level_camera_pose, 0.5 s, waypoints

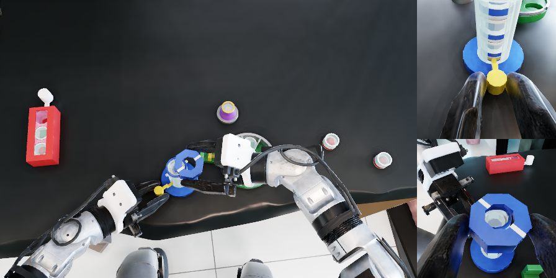R -29 617 181, -95 30 12, 14 2 99, 47. L -94 702 155, 73 42 53, 59 -1 -81, 15. Camera 723, 0 94 35, 100 0 0
R493654295405530512514502599047 L477676289573542553559499419015

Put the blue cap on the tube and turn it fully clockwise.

R489654295404525515516502599002 L477676289573542553559499419000
